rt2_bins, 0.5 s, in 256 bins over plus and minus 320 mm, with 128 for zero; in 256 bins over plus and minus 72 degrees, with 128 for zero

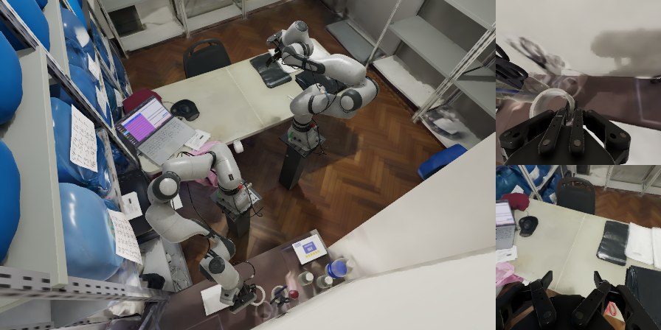R 344 -373 389, 47 1 -88, 2 -100 -1, 89. L -509 638 81, -52 -4 -85, 23 96 -18, 14. Camera -511 654 1440, 35 -34 -87, -69 -72 0

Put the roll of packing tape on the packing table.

0 128 128 128 128 128 128 0 132 126 129 128 128 128 254
